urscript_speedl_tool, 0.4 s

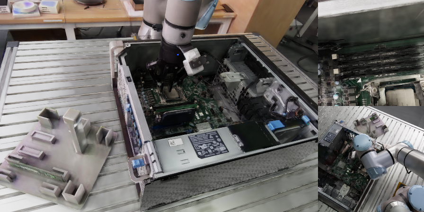R 76 423 475, 0 100 0, 99 0 17, 23. Camera 489, 10 73 68, 99 -13 0

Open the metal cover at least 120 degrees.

speedl(in_tool([0.001, 0.000, 0.012, 0.00, 0.00, -0.30]), a=5)
rq_move(186)
